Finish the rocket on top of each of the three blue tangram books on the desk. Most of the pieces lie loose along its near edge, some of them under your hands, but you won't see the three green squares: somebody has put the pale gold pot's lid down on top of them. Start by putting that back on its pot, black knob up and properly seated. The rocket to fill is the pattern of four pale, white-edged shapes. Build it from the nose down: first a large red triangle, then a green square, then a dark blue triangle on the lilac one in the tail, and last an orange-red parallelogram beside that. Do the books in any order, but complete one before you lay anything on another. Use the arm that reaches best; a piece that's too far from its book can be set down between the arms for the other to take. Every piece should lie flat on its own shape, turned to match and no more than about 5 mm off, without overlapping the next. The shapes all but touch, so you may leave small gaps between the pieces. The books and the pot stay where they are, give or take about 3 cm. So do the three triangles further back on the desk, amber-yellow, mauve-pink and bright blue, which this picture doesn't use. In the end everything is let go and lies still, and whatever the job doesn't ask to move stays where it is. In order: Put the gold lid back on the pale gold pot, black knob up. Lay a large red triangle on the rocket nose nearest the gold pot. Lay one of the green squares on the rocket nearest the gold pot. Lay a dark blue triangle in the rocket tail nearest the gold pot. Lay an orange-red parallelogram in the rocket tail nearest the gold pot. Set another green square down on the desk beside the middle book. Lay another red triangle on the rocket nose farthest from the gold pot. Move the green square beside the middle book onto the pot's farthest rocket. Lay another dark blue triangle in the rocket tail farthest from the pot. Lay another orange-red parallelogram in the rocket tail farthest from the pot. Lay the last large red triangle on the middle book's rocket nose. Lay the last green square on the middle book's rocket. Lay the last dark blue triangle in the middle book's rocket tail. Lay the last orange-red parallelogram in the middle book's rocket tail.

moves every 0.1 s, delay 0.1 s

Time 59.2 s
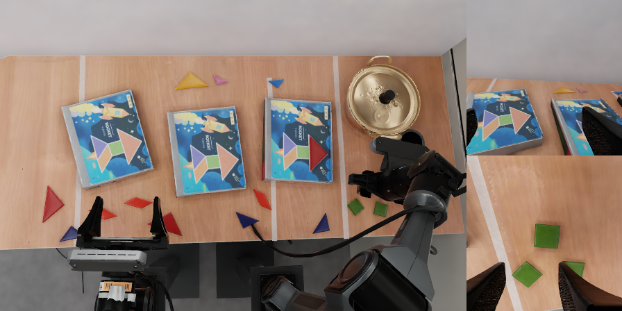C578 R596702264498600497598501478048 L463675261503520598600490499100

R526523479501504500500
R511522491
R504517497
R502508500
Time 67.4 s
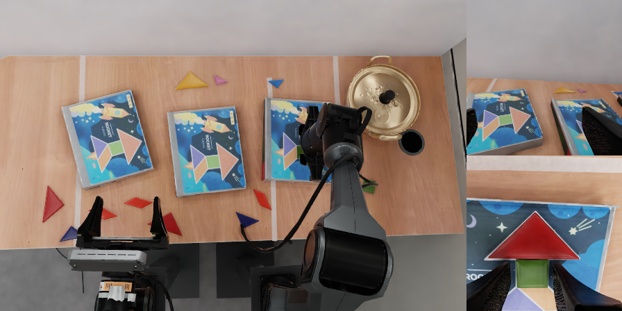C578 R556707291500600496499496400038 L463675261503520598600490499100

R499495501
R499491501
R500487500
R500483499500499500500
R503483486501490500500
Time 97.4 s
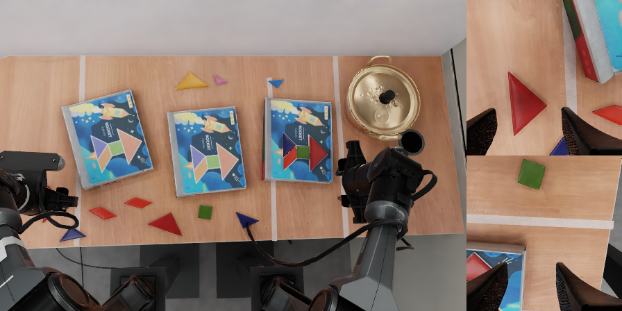C578 R579694271499600500495500400044 L416707261501600499600499496062

R555500504499517500500 L501503497
R542500502499513500500 L502503497
R525502500498508500500 L502503497
R514505498498504500500 L502503497
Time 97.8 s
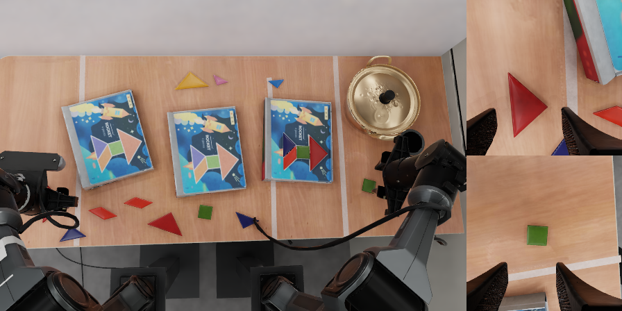C578 R594695273499600500478500402044 L416707261501600499600499496062

R506507497 L501502497
R504507497 L501501498
R503504497
R503503497
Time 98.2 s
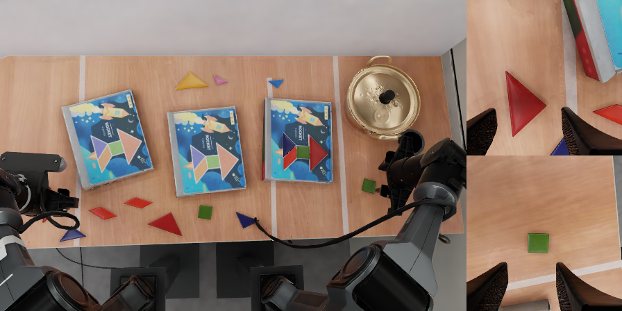C578 R595697273498600499477498403044 L417708260501600498600499496062

R503502497
R503502497
R503502497
R503502497
R502502497
R501501498
hold
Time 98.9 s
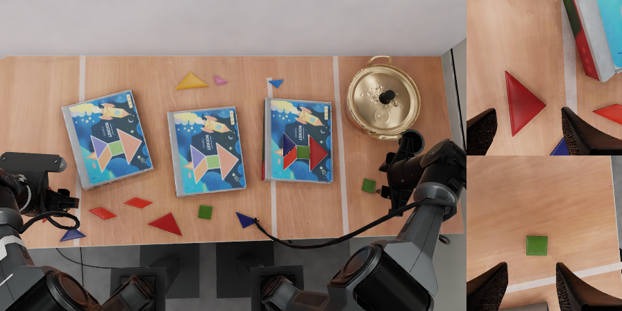C578 R595697272499600498477498403044 L417708260501600498600499496062

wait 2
L499500500
hold
L498503500501499500500
L496506500
L496506500
L497506500
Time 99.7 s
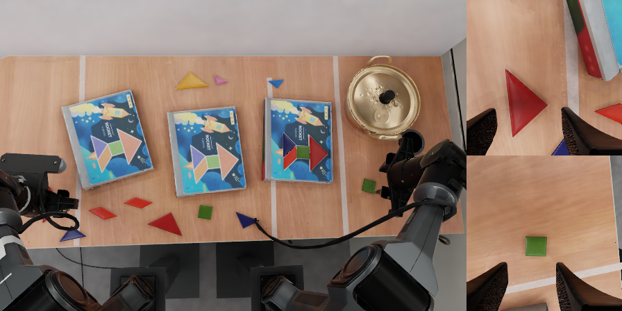C578 R595697272499600498477498403044 L416709259501600498600499496062

L498505501
L498507501
L499508501
L499507501
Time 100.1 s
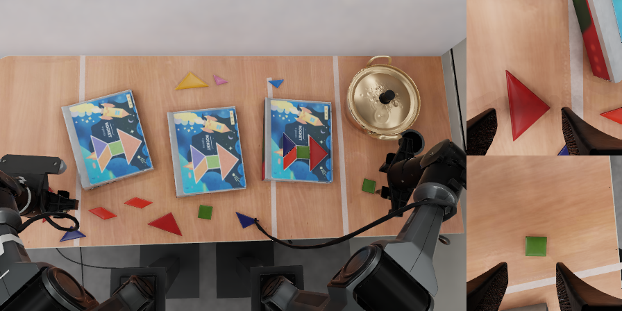C578 R595697272499600498477498403044 L416711259501600498600499496062

L499506501
L499505502
L499505502
L499505501
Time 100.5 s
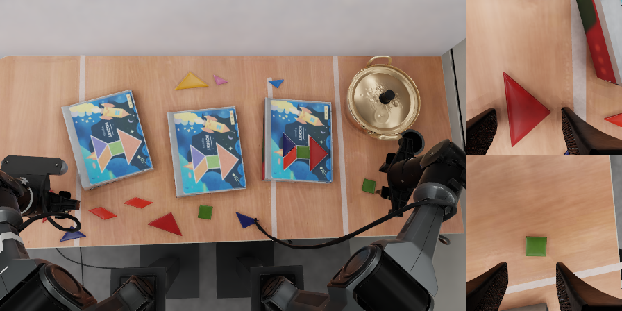C578 R595697272499600498477498403044 L416713259501600498600499496062

L499506501
L499506501
L500500500
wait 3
L500501500
L500502500
L500502500
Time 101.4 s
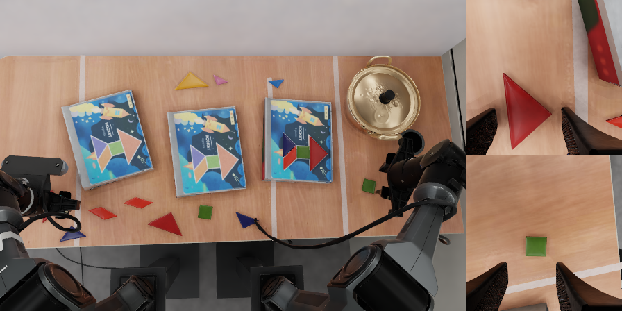C578 R595697272499600498477498403044 L416713259501600498600499496061

hold
hold
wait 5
L500502500499500500472
L500502500499500500472
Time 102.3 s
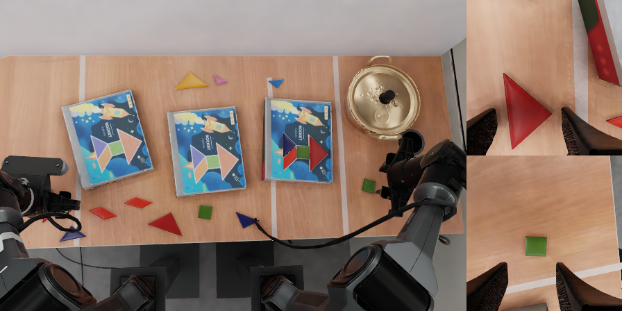C578 R595697272499600498477498403044 L415713260501600499600499496049

L501502500499500499485
L501502500499500499494
L501502500499500499494
L501501500499500499494
L501496500499500499504
L501491500
L510476509500498500500
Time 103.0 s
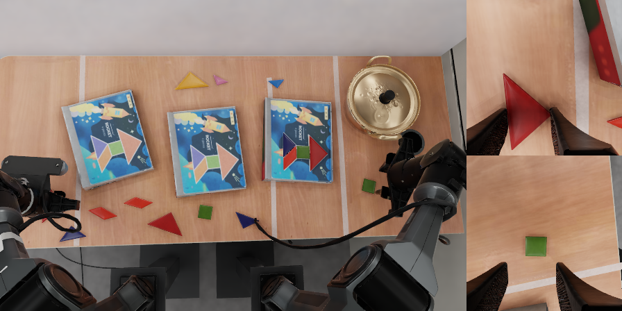C578 R595697272499600498477498403044 L416713259501600498600499496040

L519461518500496500500
L536460534501492501500
L549467544501488501500
L559480550500485501500
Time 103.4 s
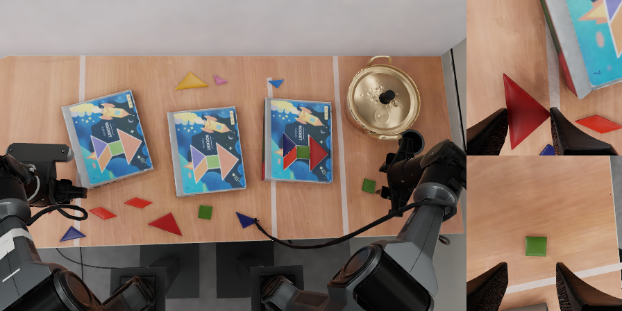C578 R595697272499600498477498403044 L423705266502600497600498500040

L561487552500483501500
L561492552500481500500
L561494551500479500500
L550494542500481500500
